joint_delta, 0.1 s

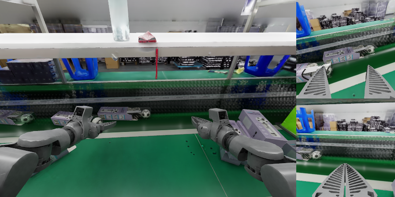R joints -98 -8 8 -156 9 -60 9, 366 -212 153, 91 16 -39, 17 -99 0, 0. L joints 94 20 -20 -156 -24 72 -6, 359 263 148, 86 -13 -49, -20 -97 -9, 119. Base. Camera -118 31 577, 85 0 -52, -1 -100 0

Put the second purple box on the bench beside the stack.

R552476479541507487502500 L447590522540501517472500
